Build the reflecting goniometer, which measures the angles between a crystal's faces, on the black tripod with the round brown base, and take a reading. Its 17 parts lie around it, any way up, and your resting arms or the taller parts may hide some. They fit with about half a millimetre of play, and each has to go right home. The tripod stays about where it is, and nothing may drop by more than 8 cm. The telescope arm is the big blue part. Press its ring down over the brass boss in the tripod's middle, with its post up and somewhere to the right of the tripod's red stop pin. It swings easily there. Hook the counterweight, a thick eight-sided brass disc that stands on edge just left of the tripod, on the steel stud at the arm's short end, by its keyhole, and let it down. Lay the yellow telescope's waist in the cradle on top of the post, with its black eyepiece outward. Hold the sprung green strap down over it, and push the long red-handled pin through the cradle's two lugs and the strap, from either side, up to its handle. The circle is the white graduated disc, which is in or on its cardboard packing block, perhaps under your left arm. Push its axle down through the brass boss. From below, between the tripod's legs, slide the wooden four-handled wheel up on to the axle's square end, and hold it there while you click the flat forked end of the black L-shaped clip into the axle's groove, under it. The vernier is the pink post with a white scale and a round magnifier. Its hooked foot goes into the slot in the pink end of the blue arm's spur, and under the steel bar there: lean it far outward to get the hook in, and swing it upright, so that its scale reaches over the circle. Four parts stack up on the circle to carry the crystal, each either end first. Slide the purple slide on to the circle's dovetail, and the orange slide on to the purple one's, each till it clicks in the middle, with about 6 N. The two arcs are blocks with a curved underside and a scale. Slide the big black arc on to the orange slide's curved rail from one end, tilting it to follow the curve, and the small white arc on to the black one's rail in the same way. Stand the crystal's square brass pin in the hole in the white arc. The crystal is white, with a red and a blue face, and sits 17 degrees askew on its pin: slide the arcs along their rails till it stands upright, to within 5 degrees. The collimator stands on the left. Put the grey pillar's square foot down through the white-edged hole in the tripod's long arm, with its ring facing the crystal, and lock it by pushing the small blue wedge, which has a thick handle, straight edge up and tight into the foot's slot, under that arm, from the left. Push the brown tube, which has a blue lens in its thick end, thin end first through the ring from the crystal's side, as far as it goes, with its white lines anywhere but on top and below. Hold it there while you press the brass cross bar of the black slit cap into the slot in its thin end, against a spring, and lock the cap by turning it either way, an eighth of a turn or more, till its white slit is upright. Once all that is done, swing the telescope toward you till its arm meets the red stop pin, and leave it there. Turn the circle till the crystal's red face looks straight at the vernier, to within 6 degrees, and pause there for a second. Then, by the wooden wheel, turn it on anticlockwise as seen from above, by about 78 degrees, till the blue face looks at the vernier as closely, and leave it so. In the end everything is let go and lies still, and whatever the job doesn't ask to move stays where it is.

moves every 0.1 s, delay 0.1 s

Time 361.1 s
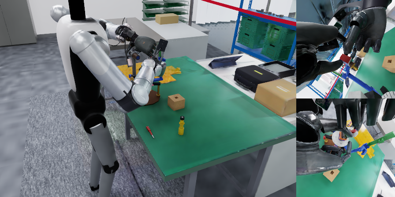C530 R511623570451515586581545538032e486622463 L510619575564571528457503590017e434597635

R497502506
R497501506
R497501506e507495503
R497501505e508493502
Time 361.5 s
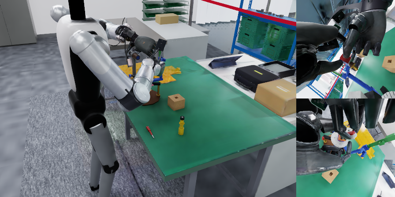C530 R509623572451516586581545538032e488621465 L510619575564571528457503590017e434597635

R500501502
R500501502
R499502504
R498502503
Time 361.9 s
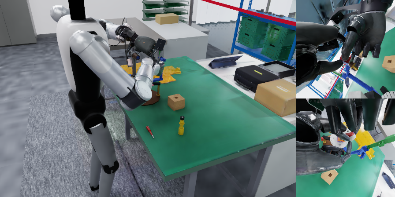C530 R509623574451516586581545538032e490620465 L510619575564571528457503590017e434597635

hold
Re504497500
Re504497500
hold
